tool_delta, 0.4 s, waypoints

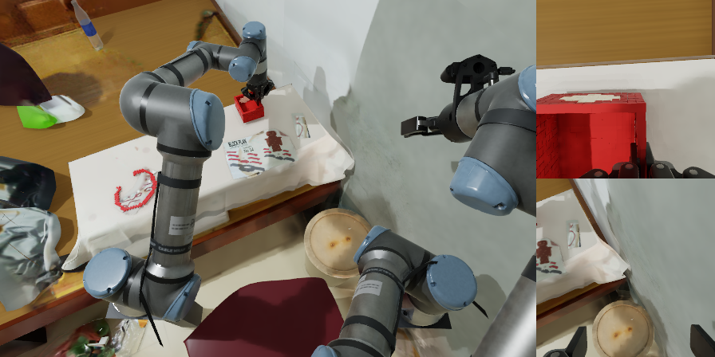R 331 535 424, -1 87 49, 100 3 -2, 87. L -56 913 892, 0 100 0, 92 0 38, 7. Camera 963, -2 86 51, 100 2 0

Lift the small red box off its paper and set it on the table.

L500499507500500500493
